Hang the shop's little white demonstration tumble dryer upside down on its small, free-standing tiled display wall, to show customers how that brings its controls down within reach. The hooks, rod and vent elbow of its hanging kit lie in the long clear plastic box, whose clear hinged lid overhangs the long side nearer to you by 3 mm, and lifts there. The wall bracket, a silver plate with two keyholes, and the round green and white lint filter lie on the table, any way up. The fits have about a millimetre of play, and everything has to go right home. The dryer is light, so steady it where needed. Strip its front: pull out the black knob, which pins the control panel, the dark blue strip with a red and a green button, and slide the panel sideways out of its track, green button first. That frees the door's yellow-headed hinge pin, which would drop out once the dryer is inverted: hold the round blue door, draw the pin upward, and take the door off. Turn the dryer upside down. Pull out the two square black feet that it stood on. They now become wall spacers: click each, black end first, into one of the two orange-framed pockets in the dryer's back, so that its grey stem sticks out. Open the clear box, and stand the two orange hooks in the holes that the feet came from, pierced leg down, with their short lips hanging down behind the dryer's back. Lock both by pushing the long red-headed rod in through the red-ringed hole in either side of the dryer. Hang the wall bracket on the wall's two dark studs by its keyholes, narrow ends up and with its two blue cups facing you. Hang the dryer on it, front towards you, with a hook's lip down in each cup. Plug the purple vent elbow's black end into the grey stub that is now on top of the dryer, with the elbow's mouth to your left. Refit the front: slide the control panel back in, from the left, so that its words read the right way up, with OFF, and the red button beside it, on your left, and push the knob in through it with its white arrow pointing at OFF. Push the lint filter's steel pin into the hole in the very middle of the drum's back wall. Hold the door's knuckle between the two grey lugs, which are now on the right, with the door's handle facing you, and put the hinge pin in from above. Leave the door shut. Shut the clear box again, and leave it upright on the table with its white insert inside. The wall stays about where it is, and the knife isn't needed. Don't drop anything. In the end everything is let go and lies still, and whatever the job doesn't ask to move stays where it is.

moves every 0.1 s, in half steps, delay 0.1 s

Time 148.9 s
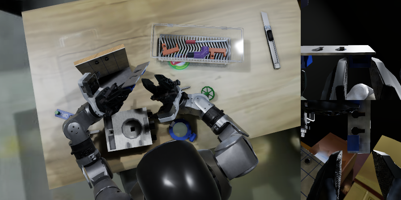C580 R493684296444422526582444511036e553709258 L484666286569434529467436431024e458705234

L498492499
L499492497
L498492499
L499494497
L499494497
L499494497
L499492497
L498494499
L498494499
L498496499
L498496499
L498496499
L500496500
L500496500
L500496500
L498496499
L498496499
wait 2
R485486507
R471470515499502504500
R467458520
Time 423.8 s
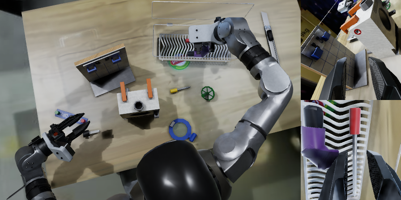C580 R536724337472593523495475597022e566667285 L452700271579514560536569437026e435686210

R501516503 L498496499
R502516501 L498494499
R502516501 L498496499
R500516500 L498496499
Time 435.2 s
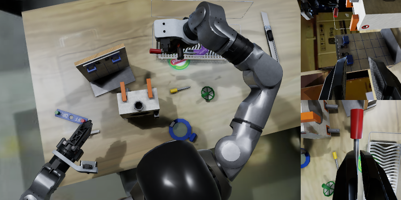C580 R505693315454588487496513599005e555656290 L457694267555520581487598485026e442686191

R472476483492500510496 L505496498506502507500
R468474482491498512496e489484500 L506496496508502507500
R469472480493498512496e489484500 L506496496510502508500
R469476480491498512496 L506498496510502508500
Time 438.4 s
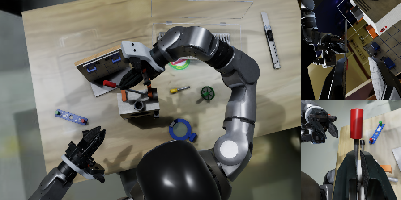C580 R476678287424545453475547585005e547666293 L465689263563508577446576537026e448699195

R491480456487490523496 L517498496514512509500e501498496
R491476456489490524496 L515500495513512511500e498490489
R494476470493492519496 L511500498508508507500
R498478471494492517496 L513500499509508505500
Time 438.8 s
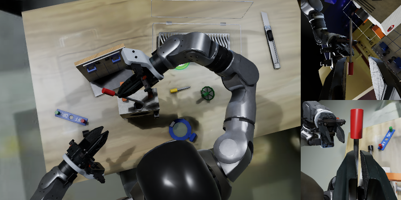C580 R475679282422535448468550581005e548671293 L466688263567505574444569546026e448698194

R498482471492492516496 L514500497507510505500
R499484468491492518496 L516500497509510505500
R499482470493492519496 L516500497509510505500
R500482470494492517496 L514500497509510505500
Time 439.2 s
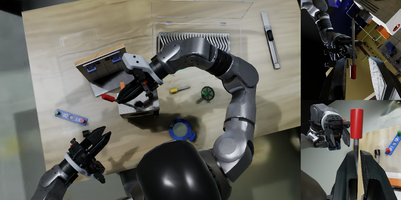C580 R474679278421528445463551578005e549674292 L468687262571504571444564552026e448698195

R500482472494492517496 L513500499507510505500e497494497
R500482478495494513496 L511500500506506502500e498494495
R501482481495494513496 L511500500504506501500
R503482482496494511496 L513500499502508501500
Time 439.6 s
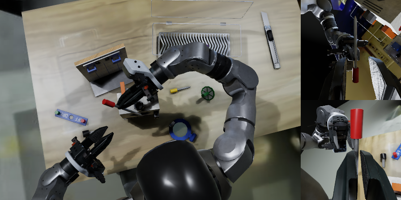C580 R474679275421522442459552575005e550677291 L469686262574503568444559558026e447697195

R503486480494494511496 L513500499502508501500
R503484480494494511496 L513498499501508503500
R503484480493494512496 L511498498501508503500
R503484480495494513496 L511498498501508503500
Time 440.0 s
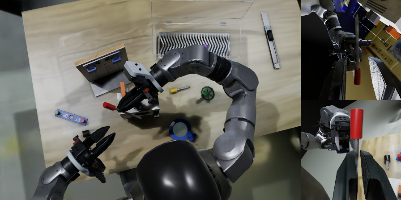C580 R475679273422518440456553573005e551679290 L471686262576504565445557561026e447697195

R503484480496494511496 L514500497502508501500
R503484482496494511496 L514500497502506501500
R503486482496496511496e496520494 L511500498502506501500
R503486482496496511496e496522492 L511498498502508501500e493490497
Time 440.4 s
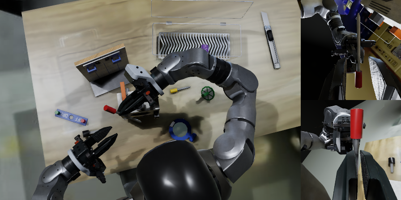C580 R475679271422513439453553571005e551681289 L472685262578504563446555563026e446697196

R504488484498496510496 L511498500501508503500e491488496
R505490487499496508496 L511498500501508503500
R503490486499496508496 L511498498501506498500
R502488488499496508496 L510498497
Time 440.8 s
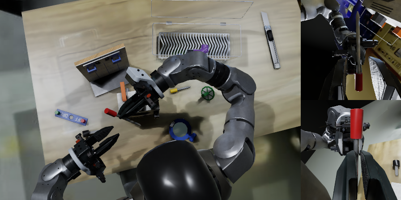C580 R475679269422509438451553569005e551684288 L473685262580506560446553566026e444695196

R503488493500496506496 L507500498
R502488494500496506496 L505500498
R502488494 L505500498
R501488496 L505500498
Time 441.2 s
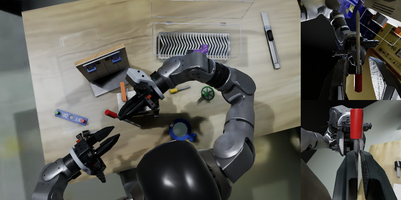C580 R475679269423508437450553568005e551685288 L474684261580506560447553566026e444695196

R501488496 L504500500
R501490496 L504500500
R501488496 L504500500
R501490496 L505500498
R501490496 L504500500
R501490496 L504500500
R501490496
R501488496
R501490496
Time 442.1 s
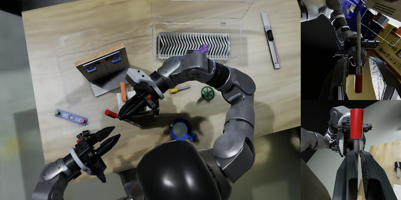C580 R475678269423508437449552568005e551685288 L474684261581505559448553567026e444695196

R501492496
R501492496
R501492496
R501494496
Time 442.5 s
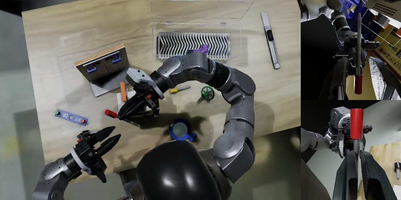C580 R475678269423507437449552568005e551685288 L474684261581505559448553567026e444695196

R501496496
R501496498
hold
hold
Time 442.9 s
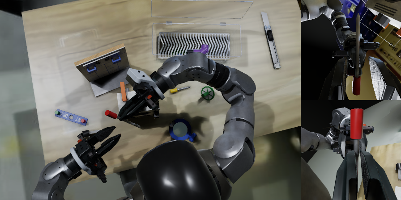C580 R475677268423506436448552568005e551685288 L474684261581505559448553567026e444695196

hold
L507500505500500500494
L512502509501500503494
L517500511
L517502513500500504500
L517500511499500504500
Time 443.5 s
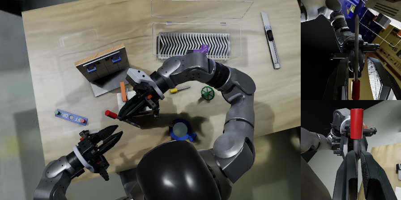C580 R475677268423506436448552568005e551685288 L476685263581506559447553567021e444696197

L512502507
L511500506
L511502506
L512500507
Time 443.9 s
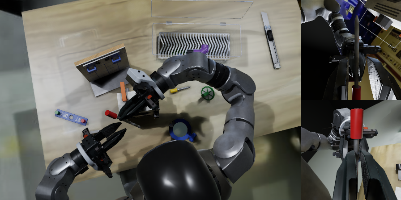C580 R475677268423506436448552568005e551685288 L478685265580507559447552566021e444696199

L511502506
L511500506
L511500506
L511500506
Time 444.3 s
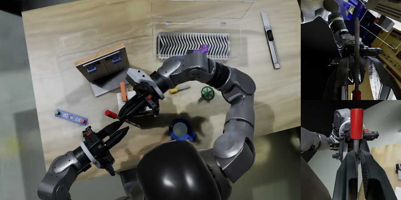C580 R475677268423506436448552568005e551685288 L480685266580507559447553566021e444697200

L511500506
L511500506
L511500506
L511500506
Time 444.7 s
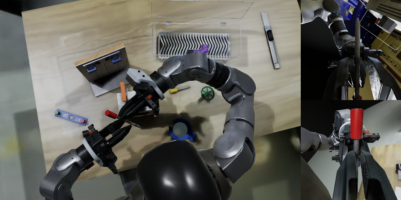C580 R475677268423506436448552568005e551685288 L481685267580507559447553566021e444697202

L511500506
L509498505
L506498502
L504498501
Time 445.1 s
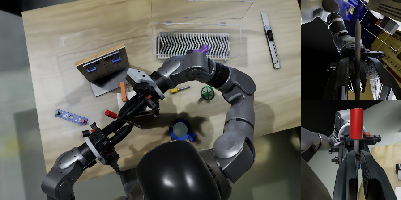C580 R475677268423506436448552568005e551685288 L483685268580507559447553566021e444698203

hold
hold
hold
L502498501501502503480
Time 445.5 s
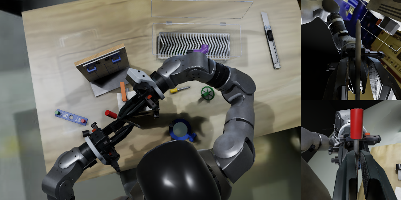C580 R475677268423506436448552568005e551685288 L483685268580507559447553566021e444698203

L500500500501500503480
L501500498501500503492
hold
hold
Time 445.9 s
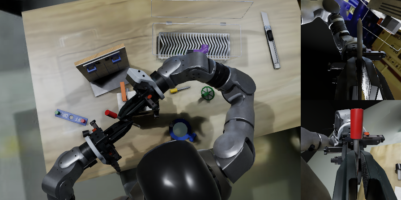C580 R475677268423507436448552568005e551685288 L483685268581507559447552567006e444698203

hold
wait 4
R498502499500500500514
R498502499501502498514
R500502500501502498511
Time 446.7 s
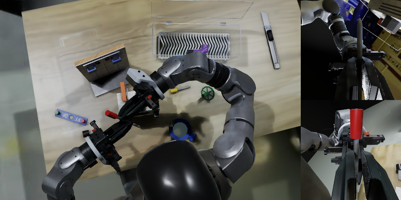C580 R475677268423506436448552568011e551685288 L483685268581508559446551567006e444698203

hold
hold
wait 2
R512500509
R522498517
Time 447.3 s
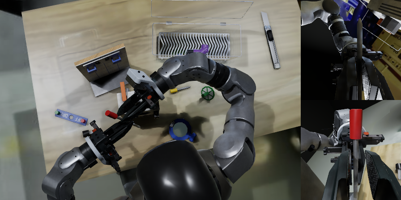C580 R476677268423507437449552568018e551684288 L483685268581508559446551567006e444698203

R518498515
R515500518
R515502518
R516504519
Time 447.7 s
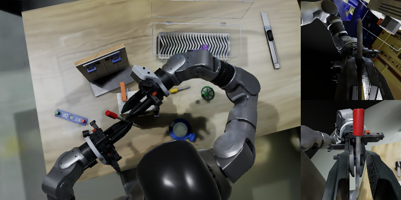C580 R479676270423506436448552568018e554683288 L483685268581508559446551567006e444698203

R513504516
R510504514
R510502514
R510502514
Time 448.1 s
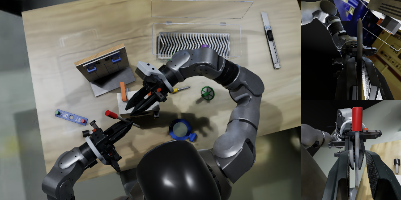C580 R481676272423506436448552568018e555682287 L483685268581508559446551567006e444698203

R510504514
R507504511
R503504510
R500502506
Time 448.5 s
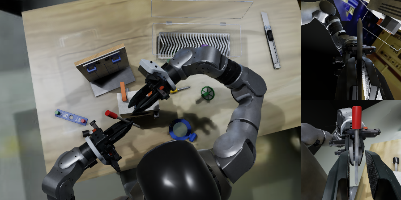C580 R483676273423506436448552568018e556682287 L483685268581508559446551567006e444698203

R500504506
R500504506
R500504506
R500504506
R500502506
R500502504
R499502504
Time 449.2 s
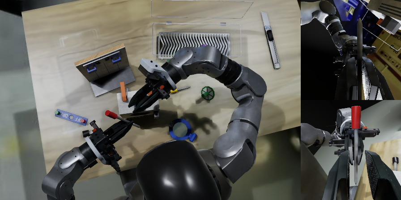C580 R483676274423507436448552568018e557682287 L483685268581508559446551567006e444698203

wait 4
R511504506504504500540 L493500502496498492496
R522506510506506500540 L488498504495494485496
R530506511509508499540 L483496506492492480496
R527502508509506499528 L486492503495492479496
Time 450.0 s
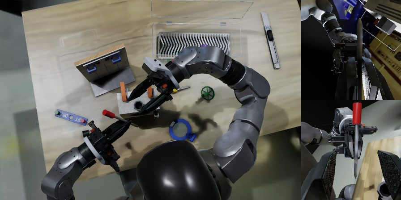C580 R485678275421509439451551571056e559681286 L481686268579506560447555564006e444698202

R529500509511508500516 L483490504495492479496
R529502509511508500506 L483490504495490479496
R530504511513508500500 L481490506493490478496
R524502509512506502500 L485490505495492479496
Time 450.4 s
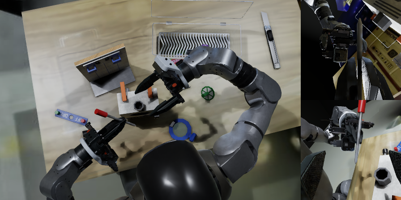C580 R490679277418513444456548576077e565679283 L478686269576501565450564558006e445699200

R526502510513506500500 L483490506495492479496
R528502511513508500500 L480490508495490479496
R530504511515508499500 L478492507494490476496
R524502509513506500500 L483490506497492480496
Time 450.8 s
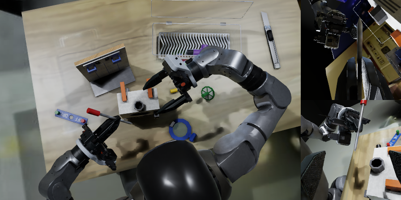C580 R495680279416517449460544581078e570678280 L475686270572496570454572552006e446699199

R522504510515506501500 L480492508495492479496
R523510513516506504500 L477494511494490476496
R526514516518506503500 L474496512493488474496
R517508511515504501500 L485494507496492482496
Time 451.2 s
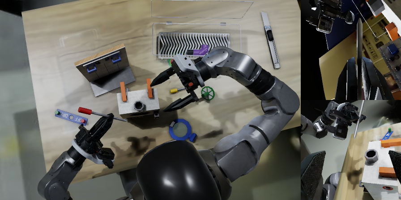C580 R499682281413519454463537585078e574677277 L471685272566491574459579546006e447700198

R515508510515504501500 L484498509496494482496
R515514510515506501500 L481500510495492479496
R519518513516508502500 L475504514493490474496
R512512509515504501500 L483500511494492481496
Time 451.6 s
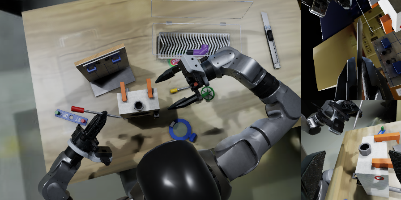C580 R502684284411522459466531589078e576677274 L467686274560487579465584540006e448700198

R508512507514504503500 L483504511496492482496
R509518505514504503500 L485508511497492480496
R511522506515506501500 L480512514496490477496
R509518505515506501500 L482512513497492480496
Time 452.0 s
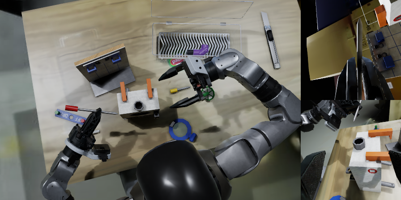C580 R504687285410523464469523592078e578678271 L463688276554484583472589535006e450702198

R505520504513506500500 L484514513496492482496
R502522501512508502500 L486516514496492482496
R500526500512508502500 L488518515499490480496
R501524498511508500500 L488520515498490482496
